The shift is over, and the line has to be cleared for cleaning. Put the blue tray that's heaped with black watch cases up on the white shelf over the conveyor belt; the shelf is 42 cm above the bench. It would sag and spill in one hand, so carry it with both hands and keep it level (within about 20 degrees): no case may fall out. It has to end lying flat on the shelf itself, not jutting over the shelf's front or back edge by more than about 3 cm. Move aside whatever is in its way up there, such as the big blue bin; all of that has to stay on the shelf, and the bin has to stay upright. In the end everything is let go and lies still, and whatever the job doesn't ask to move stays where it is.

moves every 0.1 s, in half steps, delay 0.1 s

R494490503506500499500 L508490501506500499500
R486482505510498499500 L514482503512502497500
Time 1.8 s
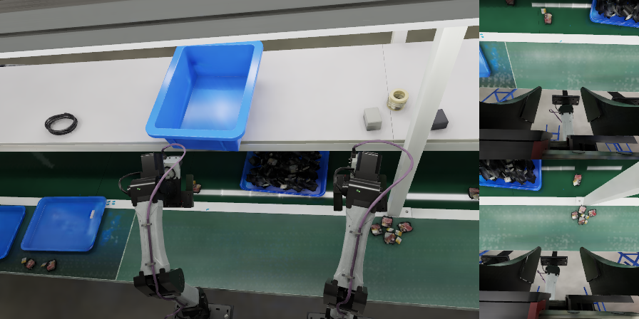C554 R541761381506588548600499491087 L405763395504589546600500491087

R471456515526496500500 L535456509526504496500
R454432520540494498500 L553432511539506492500
R442408524552494499500 L567408512553508489500
R436394524560494498500 L568392514559506488500
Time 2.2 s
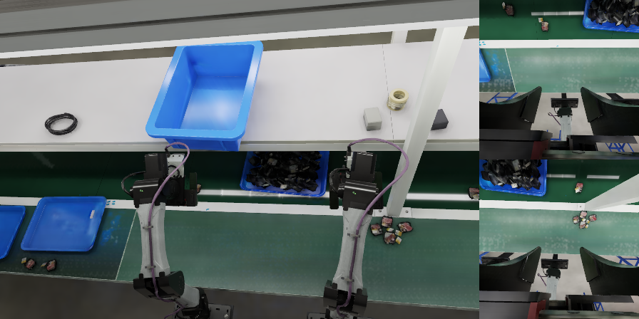C554 R538758383505583555600499494087 L410759396507585553599500488087

R438390528562496500500 L568388518563506486500
R441390534562498500500 L567388524563506486500
R445392535562500500500 L565386526563504484500
R449394535560500500500 L563386526563502484500
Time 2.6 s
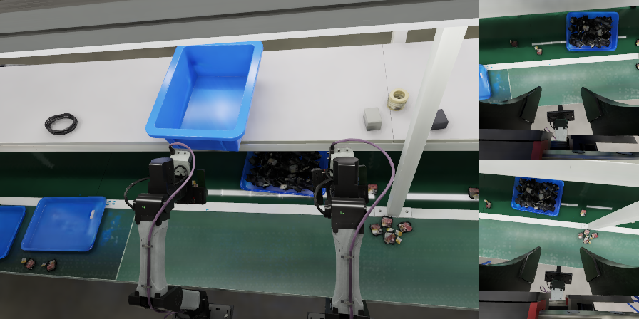C554 R526743386500565576600499500087 L422745397516567572598498480087

R451392535562502502500 L563386526563500484500
R453388535564502502500 L561388528563500484500
R453384535566502502500 L557384529565500482500
R455376532567504504500 L555378527567498482500
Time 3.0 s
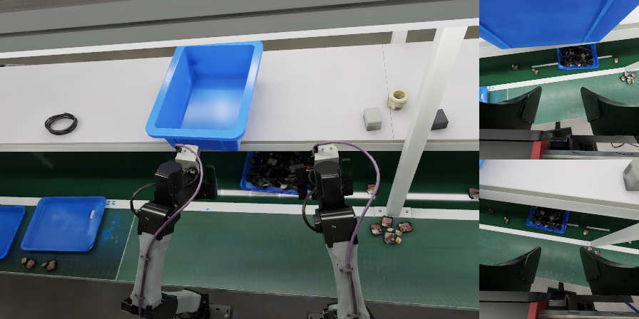C554 R515731391496544590600498506087 L434732399524545586596499473087

R463380530563504504500 L548382523563498482500
R470388525559506504500 L542384520558498480500
R487412515545508506500 L520406516547496483500
R499430506535508505500 L505426510535494487500
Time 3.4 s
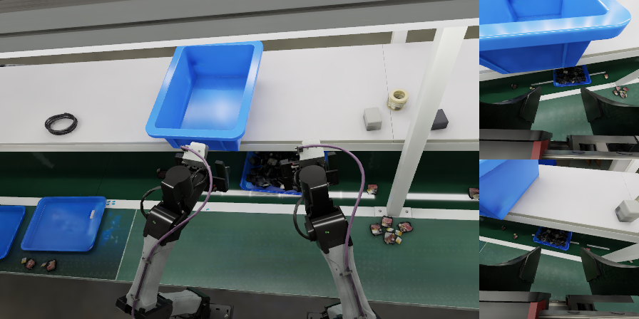C554 R507720396493522597600497508087 L444721403529523593595500470087

R510444499526508504500 L496442502525494492500
R509458493520506502500 L496454496520496494500
R507466491516504502500 L493462495516498496500
R505468489514502501500 L493466493514498497500
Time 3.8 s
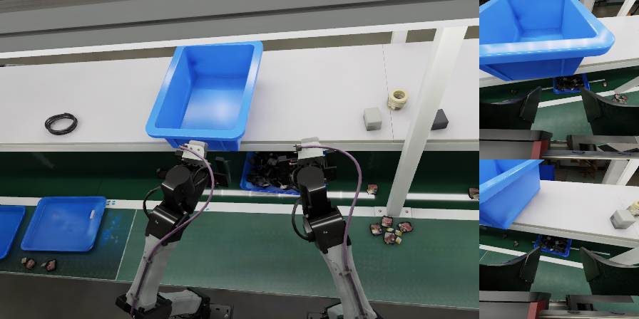C554 R506716397495514599600497505087 L444717404528515595596499472087

R505470489512502501500 L493468493514500497500
R505470487512502501500 L493466493514500495500
R505470487512502501500 L495468492514500495500
R505470487512502501500 L495468492514500497500
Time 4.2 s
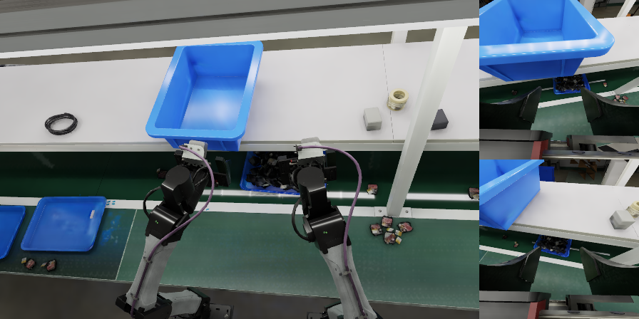C554 R507715397495514599600498505087 L444717405528515595596499472087

R505470487512502501500 L493468493514500497500
R505470487512502501500 L493470493512500497500
R505474489510500501500 L493470491512500497500
R503480494508500501500 L493470491512500497500
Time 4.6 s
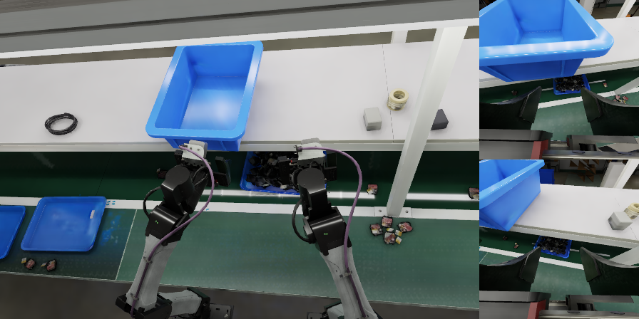C554 R507714397496511599600498505087 L444717405528515595596500472087

R502490498 L493470491512500495500
L493470493512500497500
L493470491512500497500
L495470490512500495500
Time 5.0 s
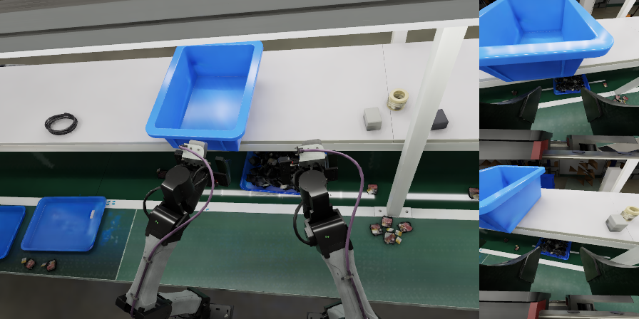C554 R507712396496509600600498505087 L444717405528514595596500472087

L493470491512500495500
L493470491512500497500
L495470490512500497500
L493470491512500497500
L493470493512500497500
L493470491512500495500
L495470490512500495500
L495470490512500497500
L493470491512500497500
R492500503499496508500 L487468489513494487500
R484496504496492518500 L481464486514490477500
R472492505493486533500 L470460483517484464500
R463488508492482545500 L464452479518480452500
R455492508489478551500 L458448482519478444500
R449500509485474554500 L458444484520476440500
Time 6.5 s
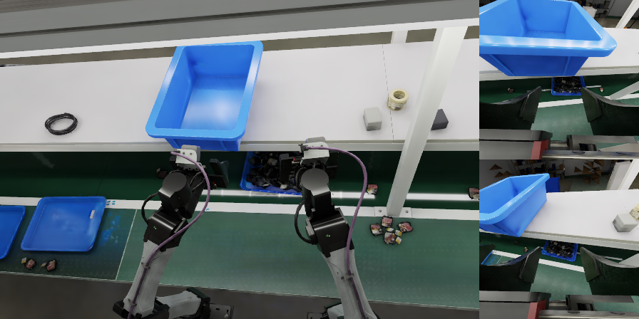C554 R505709396490507599599511509087 L442716402524510597597489477087

R449500509483472556495 L455448488520474438495
R446498507483472558495 L455448492518472438495
R444494505483472558500 L453450494518472438495
R444488505483472558500 L451450495518472438500
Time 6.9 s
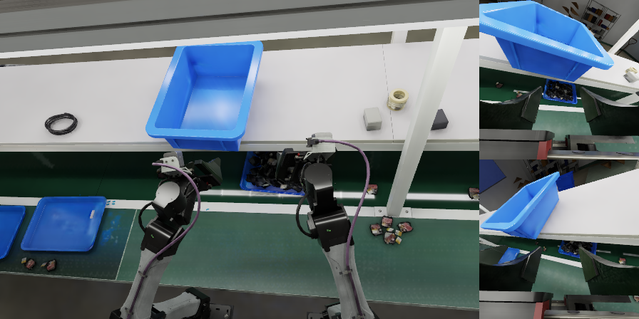C554 R499709397477508597592535519083 L437713401514501599593466487083

R446484507486472560500 L449454495518472438500
R449478509488472559500 L449454493518472438500
R447476509490472559500 L449454495518472438500
R447482513490472559500 L449458497518472438500
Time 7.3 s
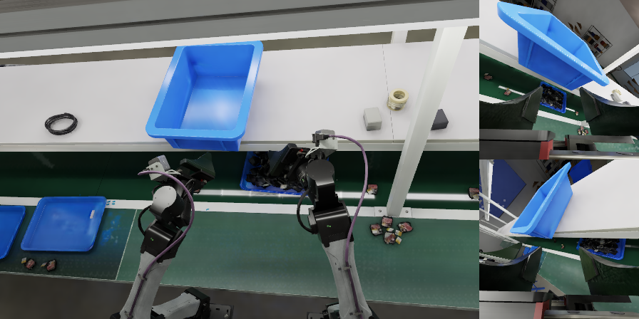C554 R493707397465505593577559526083 L432710402501495600582443496082

R447490515486472560495 L450460499518472438500
R451488517486474560495 L450464499518472438500
R453480513488474559495 L448464501518474438494
R453478513490474559500 L448466503516474438494
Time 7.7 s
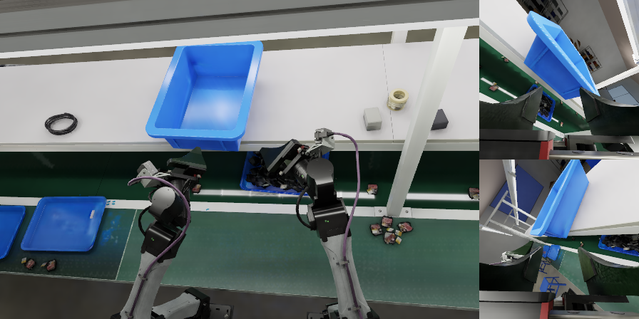C554 R486706399453499588555578530078 L426707403487493599565424503081

R453476513489474557500 L450468507516474440495
R453474511489474557500 L457470508516474440500
R453470509490472559500 L455466508516474440500
R451476509489472557500 L455466510517474442500
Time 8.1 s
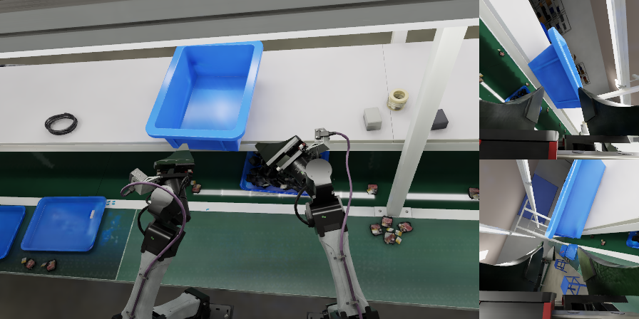C554 R481704400447489584530590531076 L420705404474493596542410505075

R463484510490478543500 L462470504514480454500
R467484509491480537500 L466480501508482461500
R471484509493482535500 L468482499507484467500
R469492509491482533500 L468484499507484467500
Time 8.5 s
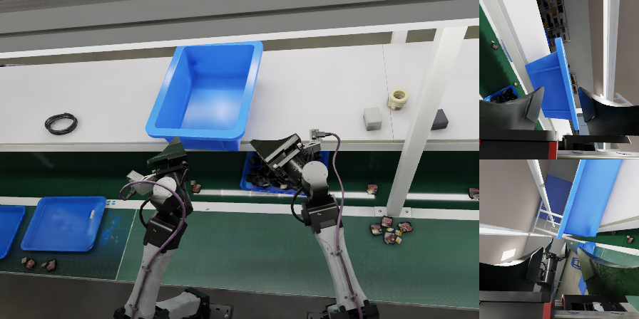C554 R477701401443479579508595530076 L417702407464495593522402504075

R471498513491484529500 L472492501504486474500
R473498515491486527495 L472494503502486474500
R475498514491486527495 L472492503504486474500
R477500514490488525500 L472494501504486476500
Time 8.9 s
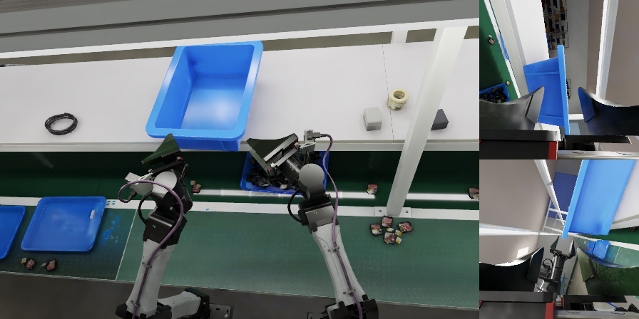C554 R473699400440473575493595529073 L414701409458499591508400502075

R483504516490490519500 L478498498500490484500
R488506517491494513500 L481496494501492490500
R492508517491496509500 L485494491499494494500
R492512517490498505500 L485494491500494496500
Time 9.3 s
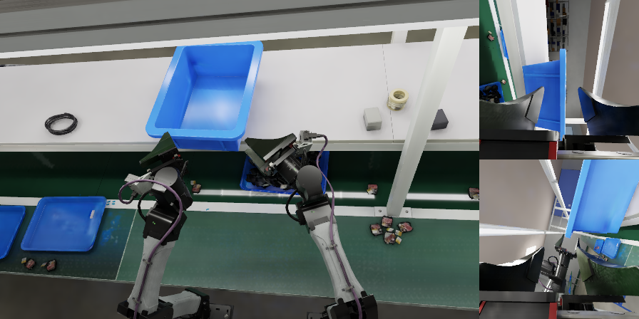C554 R472698400439469573485595528072 L413701410456501590501400502075

R492516519490498503500 L487494491
R492516519490498503500 L487496493
R492516519490498503500 L489496493
R492518519490498503500 L489496493
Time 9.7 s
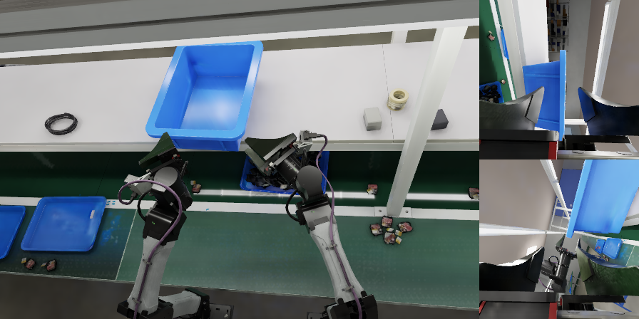C554 R472698400440468573484595528072 L413701410455501589500400501075

R492518519490498503500 L489496493
R492516519490498503500 L489496493
R492518519490498503500 L489496493
R492518519490500503500 L489496493
R492518519490498503500 L491494495
R492518519490500503500 L492496497
R492516519492500503500 L496498498
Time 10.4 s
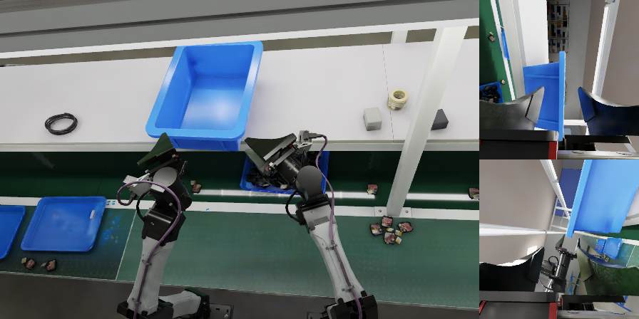C554 R472698400439468573484595528072 L412700409454502589499400501075

R492516519492500503500
R494516521490500503500
R494516521490500503500
R494516521490500501500
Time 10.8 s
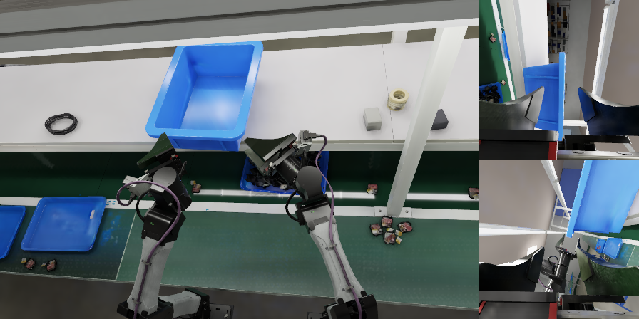C554 R471698400439468573484595528072 L411700409453502588499400502075

R494516521490500501500
R494516521490500503500
R494516521490500503500
R494516521490500503500
R494516521490500501500
R494516521490500501500
R487516529490500503500 L495500509500500500493
R480516538490500503500 L490500519500500500493
R469514551490500503492 L483500534500502500490
R461508558492500503492 L484500546502506500494
R461494558496502502490 L487498551502508500491
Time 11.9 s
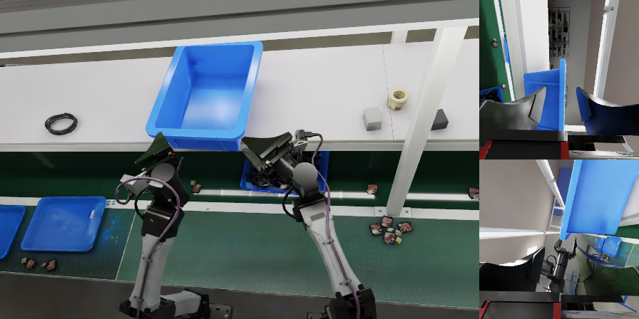C554 R468701404438471573484596525067 L407701412449503586500400503066

R463488556500502504494 L493492555504512500494
R469488549500504504493 L499484548508512497493
R472490545 L502480540510512497500
R483490530500504502460 L508476523512512497460
